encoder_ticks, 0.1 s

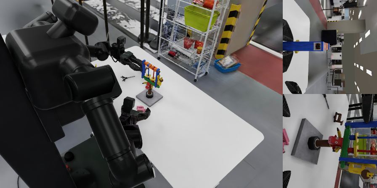R joints 3 -53 60 -119 -27 -8 -32, 331 -54 76, 82 48 -31, 51 -86 0, 94. L joints -24 44 -39 -79 45 -16 -64, 452 90 194, 12 -99 -5, -99 -12 -1, 18. Camera -163 -689 924, 45 57 -69, 79 -61 1
2086,1444,2734,698,1746,1960,1682,94,1772,2546,1605,1154,2565,1866,1325,18

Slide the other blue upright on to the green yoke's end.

2086,1444,2734,698,1746,1960,1682,94,1770,2540,1602,1151,2561,1868,1332,0
